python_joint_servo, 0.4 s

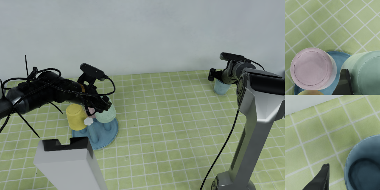R joints -20 118 -77 0 17 1, 481 -481 78, 55 -23 -80, -38 -92 0, 99. L joints -38 89 -67 0 35 -1, 323 39 186, 43 -37 -82, -63 -78 2, 59. Camera -130 -55 727, 65 -7 -76, -10 -100 0
right.servo_j([-0.349, 2.054, -1.344, -0.001, 0.289, 0.023])
right.gripper.move(0.099)
left.servo_j([-0.670, 1.558, -1.162, 0.000, 0.619, -0.021])
left.gripper.move(0.059)

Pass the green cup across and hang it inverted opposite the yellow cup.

right.servo_j([-0.350, 2.051, -1.345, 0.004, 0.279, 0.018])
right.gripper.move(0.100)
left.servo_j([-0.670, 1.593, -1.064, -0.002, 0.480, -0.021])
left.gripper.move(0.045)
